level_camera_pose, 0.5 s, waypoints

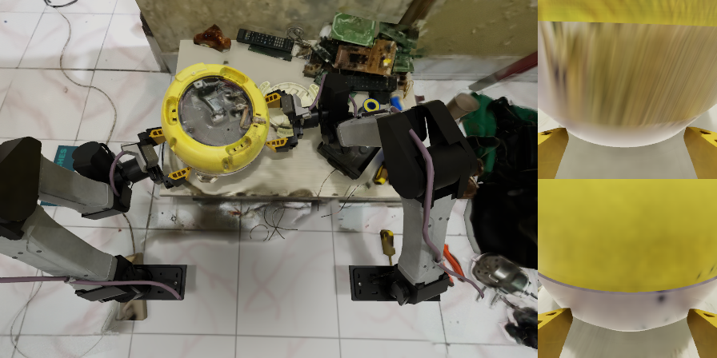R -9 559 302, -99 6 -14, -15 -17 97, 94. L -232 572 232, 87 11 47, 45 16 -88, 94. Camera 644, 0 96 27, 100 0 0
R498640326401506486485483597094 L442643308587511547545516412094

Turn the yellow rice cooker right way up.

R495636317403505477476485596094 L448639302593509536535516408094
